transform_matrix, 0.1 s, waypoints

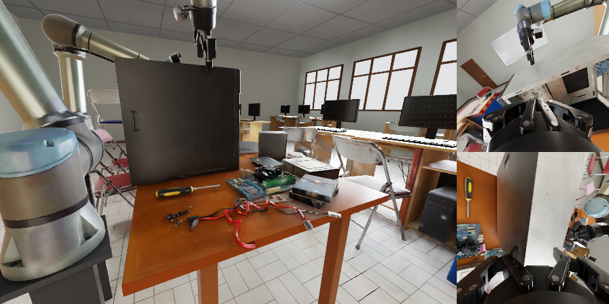R 454 -128 438, 31 54 -78, 7 81 59, 82. L 503 73 412, -2 -94 -34, -86 19 -47, 0. Camera 82 -757 271, 59 77 -24, 79 -61 0
right matrix: -0.949 0.069 0.308 0.454 0.235 0.806 0.544 -0.128 -0.210 0.588 -0.781 0.438; gripper: 0.082
left matrix: -0.503 -0.864 -0.021 0.503 -0.288 0.190 -0.939 0.073 0.815 -0.466 -0.345 0.412; gripper: 0.000

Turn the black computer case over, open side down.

right matrix: -0.949 0.070 0.307 0.457 0.235 0.806 0.544 -0.115 -0.209 0.588 -0.781 0.421
left matrix: -0.186 -0.968 -0.168 0.508 -0.348 0.225 -0.910 0.075 0.919 -0.111 -0.379 0.409; gripper: 0.001
